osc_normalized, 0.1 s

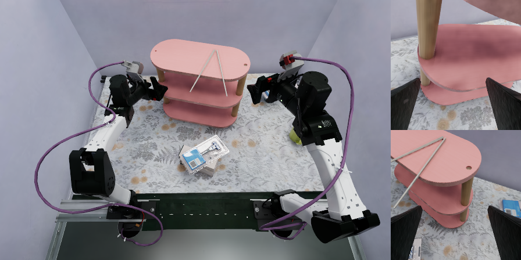R 331 -190 410, 89 43 -12, 43 -90 0, 91. L 460 198 255, 84 -52 -17, -47 -84 26, 91. Camera -172 16 949, 51 2 -86, 0 -100 -2

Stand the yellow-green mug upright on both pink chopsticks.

[-0.060, -0.111, -0.092, -0.003, -0.003, 0.006, -1.00, 0.000, 0.000, 0.000, 0.000, 0.000, 0.000, -1.00]
